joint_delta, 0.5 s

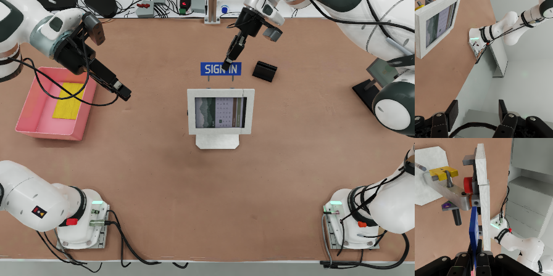R joints 35 24 -3 -82 48 86 129, 409 -27 370, -60 47 -64, -73 1 69, 7. L joints -33 -35 15 -138 -52 87 24, 228 236 490, -48 -75 -45, -35 -31 89, 59. Camera -96 30 1036, 36 0 -93, 0 -100 0

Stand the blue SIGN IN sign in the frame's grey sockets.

R500508500505499498500493 L500500500500500502501499
